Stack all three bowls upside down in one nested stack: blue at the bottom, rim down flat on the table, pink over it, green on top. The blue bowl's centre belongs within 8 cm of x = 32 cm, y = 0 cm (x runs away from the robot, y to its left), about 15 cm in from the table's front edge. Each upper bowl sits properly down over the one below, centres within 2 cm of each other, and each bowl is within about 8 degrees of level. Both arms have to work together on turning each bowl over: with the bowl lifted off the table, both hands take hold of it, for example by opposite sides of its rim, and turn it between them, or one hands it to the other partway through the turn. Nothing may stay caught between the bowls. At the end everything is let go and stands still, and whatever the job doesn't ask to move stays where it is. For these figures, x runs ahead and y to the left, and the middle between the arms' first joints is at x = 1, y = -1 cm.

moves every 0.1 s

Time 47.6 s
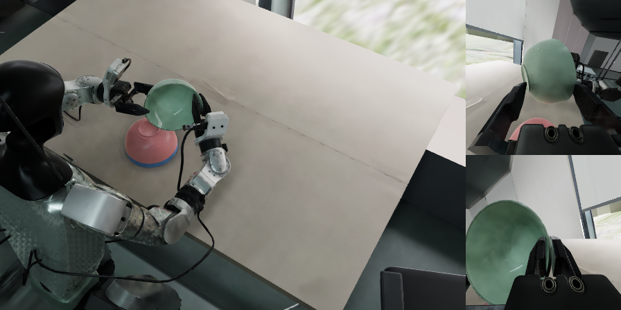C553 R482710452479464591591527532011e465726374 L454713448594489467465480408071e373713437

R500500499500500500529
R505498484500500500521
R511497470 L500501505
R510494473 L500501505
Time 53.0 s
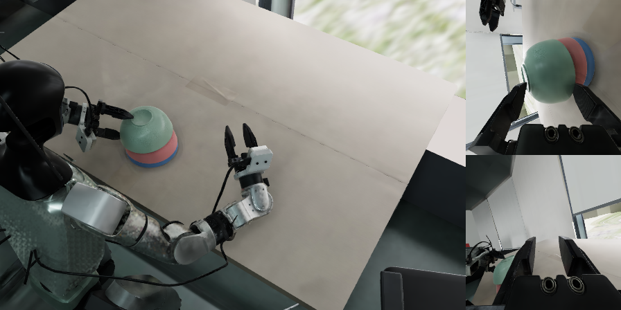C553 R505708426479463590591527532035e475721362 L434735450591542503458591495071e353707429

L500506497
L500504497
L500502497
L500502497
L500502497
L500502497
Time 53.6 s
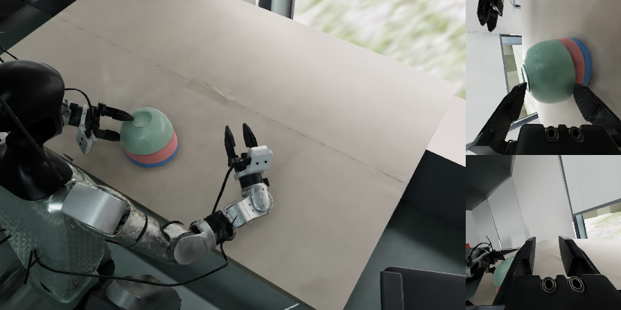C553 R505708426479463590591527532035e475721362 L434736450591542503458591495071e354707429

L500501497
hold
hold
hold
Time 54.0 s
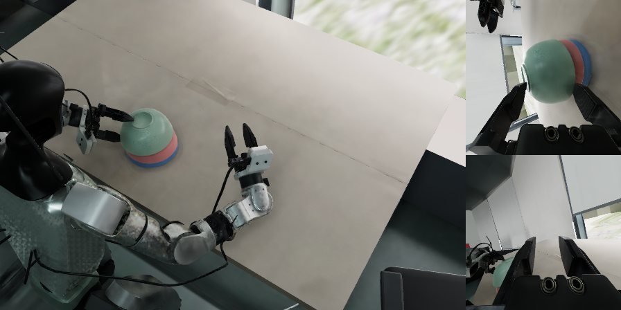C553 R505708426479463590591527532035e475721362 L434736449591542502458591495071e354707429

hold
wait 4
L497501501500500500514
L494502500500500500512
L486501501501500500510
